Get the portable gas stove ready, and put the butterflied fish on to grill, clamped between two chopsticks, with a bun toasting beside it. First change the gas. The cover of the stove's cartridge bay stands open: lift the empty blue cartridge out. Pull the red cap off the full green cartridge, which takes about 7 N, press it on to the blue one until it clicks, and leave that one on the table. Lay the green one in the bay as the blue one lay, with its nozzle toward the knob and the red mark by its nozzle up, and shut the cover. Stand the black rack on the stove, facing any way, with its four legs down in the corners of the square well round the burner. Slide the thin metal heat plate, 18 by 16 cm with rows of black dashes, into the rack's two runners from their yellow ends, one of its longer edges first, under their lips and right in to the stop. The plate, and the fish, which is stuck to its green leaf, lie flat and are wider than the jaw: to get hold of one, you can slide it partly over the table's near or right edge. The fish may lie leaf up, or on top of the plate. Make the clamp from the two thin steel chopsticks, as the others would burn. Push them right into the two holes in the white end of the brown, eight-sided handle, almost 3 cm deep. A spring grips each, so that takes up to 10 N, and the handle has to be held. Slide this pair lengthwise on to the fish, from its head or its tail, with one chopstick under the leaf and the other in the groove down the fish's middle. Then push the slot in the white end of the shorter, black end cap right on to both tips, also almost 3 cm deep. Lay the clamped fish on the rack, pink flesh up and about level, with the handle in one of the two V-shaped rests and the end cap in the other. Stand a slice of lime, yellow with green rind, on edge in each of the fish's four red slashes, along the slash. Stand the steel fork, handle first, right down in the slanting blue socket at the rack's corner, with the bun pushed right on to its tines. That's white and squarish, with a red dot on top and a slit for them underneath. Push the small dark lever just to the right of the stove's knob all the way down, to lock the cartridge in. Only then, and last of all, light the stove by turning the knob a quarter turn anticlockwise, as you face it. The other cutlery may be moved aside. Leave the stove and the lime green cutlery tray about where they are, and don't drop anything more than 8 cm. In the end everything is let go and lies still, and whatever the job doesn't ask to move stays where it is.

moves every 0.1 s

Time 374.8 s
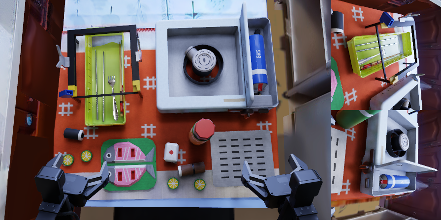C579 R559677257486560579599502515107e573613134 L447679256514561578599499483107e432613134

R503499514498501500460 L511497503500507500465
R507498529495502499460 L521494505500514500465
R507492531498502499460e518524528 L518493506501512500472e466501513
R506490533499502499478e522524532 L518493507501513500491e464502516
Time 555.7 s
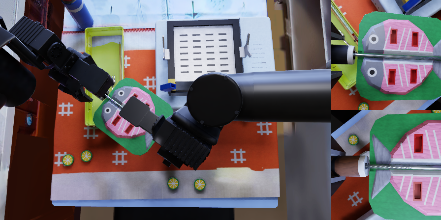C579 R505670259500600499557500582030e578587263 L452668295522596486446500416049e393604232

L487472507501494498500
L490482502502489496500
L493490496502484494500
R512493504501497500490 L493495492501482494500
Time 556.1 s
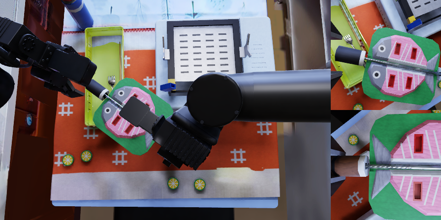C579 R506669259500600500556500583030e579587263 L449660296531595493463506407049e388600227

R525486509501493500490 L495497491501483494500
R522488509500495500490 L497499493500490496500
R521488512500496500490 L497500493500489496500
R526486513500493500490 L498499493501485494500
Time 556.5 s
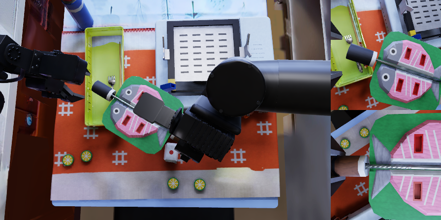C579 R515664263500600499548501588030e585583262 L448659294539592502483509402049e384599220

R520488512501496500490 L496500493500490496500
R518490515501496500490 L496501492500490496500
R523491520500493500490 L498500493501486494500
R519492520501495500490 L497501492501489496500
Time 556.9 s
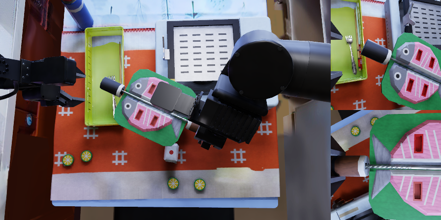C579 R523660269500600500541500591030e590580261 L448658292545589511501511401049e380596214

R516494522501495501490 L497502491501489497500
R518496525500493501490e507494498 L498502491501487495500
R516496523500496500490e506491499 L497503491501489496500
R517494524501495500490 L496504490501489496500
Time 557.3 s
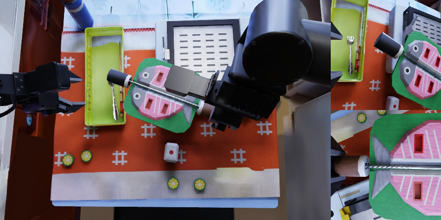C579 R530659279500600501532499595030e592578260 L447659290548585521519513403049e377593208

R518496527500494500490 L497504489502487494500
R514497521499496501490e508486498 L496505490501489496500
R515496521500494500490 L496507488501489496500
R521496528501492499490 L497507488503487495500
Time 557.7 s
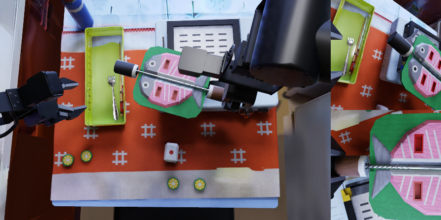C579 R535658289498600500524501597030e595573259 L447659287550580534537516409049e374587203

R518497523501494499490 L495508487502490497500
R519497523501494499490 L496510485502490496500
R520497527500493500490e503472498 L497509486503487495500
R521497525501495499490e502477498 L496511484501490497500e496478498
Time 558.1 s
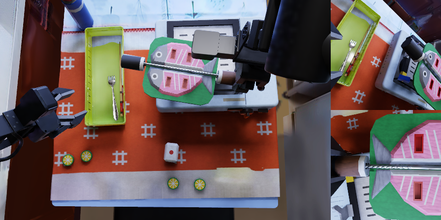C579 R541656299498600500514500599030e597564259 L445661284548574547554517417049e372578200

R522496526501496498490 L497512483502491497500
R520497528500494499490 L497513483505488495500
R519498525501495499490 L497515481503490496500
R519498524501495500490 L497517480502490496500
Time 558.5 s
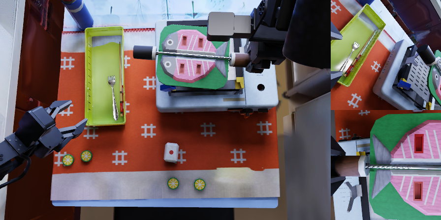C579 R548655309498600501505499600030e597559258 L444665279544567559567520428049e371573200

R519498527500494500490 L498515482505488496500
R520498524500496499490 L498515483503490496500
R517504524500495500490 L498516482504489495500
R516510527500494500490 L496516483507485495500
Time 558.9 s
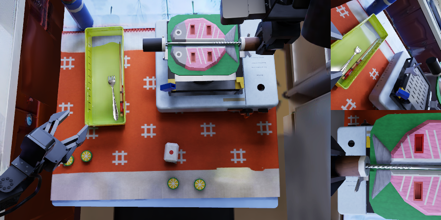C579 R555655322498600501496499600030e596560259 L443670273535557574581521446049e372580195

R513522520 L497522477505482494500
R506530511e492525505 L497521479505482494500
R501522502e497519503 L497520481505482494500
R500510498 L497519482505481493500
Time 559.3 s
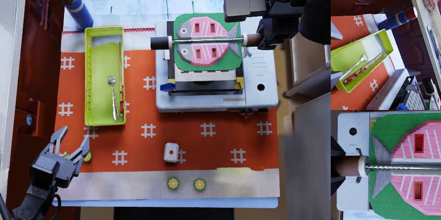C579 R557662325499600501495499600030e594566260 L441675267520549585593519467049e376592186

R499502499 L497518484505481493500
L497519485504481494500
R500502499 L497518486503481494500e528535464
R500502499 L497517487503481494500e531533465
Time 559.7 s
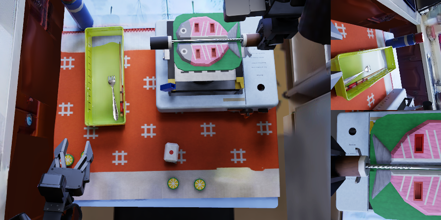C579 R557662325499600501495499600030e594566260 L440682262500542591599512494049e385606173

L495517488503480494500
L496517489503480494500
L497519489503481494500
L498522489504481495500
